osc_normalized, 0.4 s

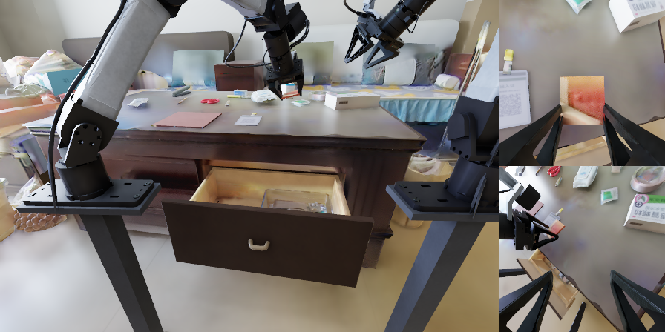R 384 -244 187, 43 49 -76, 52 -82 -23, 82. L 424 -69 96, 44 -29 -85, -22 -95 21, 56. Camera -315 8 225, 89 7 -46, 6 -100 -3

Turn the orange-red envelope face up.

[-0.026, -0.086, 0.016, -0.128, -0.054, 0.044, -0.69, -0.008, -0.046, -0.117, 0.036, -0.017, -0.027, -0.07]
